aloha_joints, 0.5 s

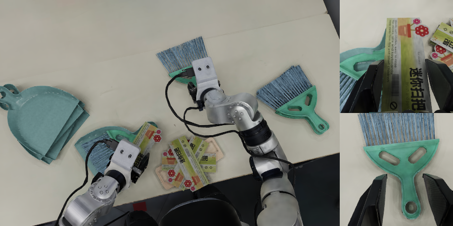R joints -49 -23 10 4 75 70 -55, 394 -113 52, 67 4 -74, 7 -100 0, 41. L joints -16 53 -9 -46 -71 64 13, 248 80 70, 56 -53 -63, -68 -73 1, 47. Camera 88 38 937, 26 -6 -96, -23 -97 0
[-0.272, 0.928, -0.154, -0.809, -1.235, 1.115, 0.223, 0.56, -0.858, -0.409, 0.170, 0.075, 1.312, 1.225, -0.964, 0.50]

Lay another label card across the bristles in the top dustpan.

[-0.137, 0.763, -0.062, -0.856, -1.485, 1.102, 0.824, 0.49, -0.858, -0.409, 0.170, 0.075, 1.312, 1.225, -0.964, 0.51]
